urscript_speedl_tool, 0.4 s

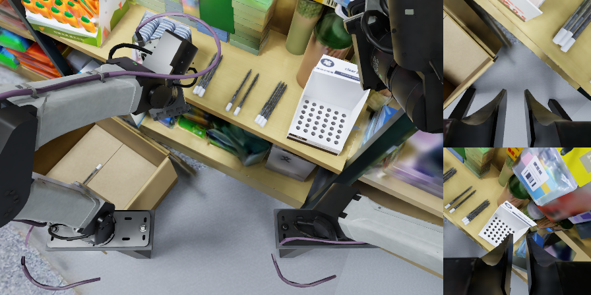R 196 342 295, -1 43 90, 92 -36 18, 15. L -102 662 376, -3 85 52, 97 -10 23, 21. Camera 1154, 1 92 39, 100 -1 0

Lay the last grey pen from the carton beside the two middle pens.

speedl(in_tool([0.000, 0.000, 0.000, 0.00, 0.00, 0.00]), a=5) # right
rq_move(212) # right
speedl(in_tool([-0.021, -0.161, 0.118, 0.54, -0.05, -0.75]), a=5) # left
rq_move(169) # left
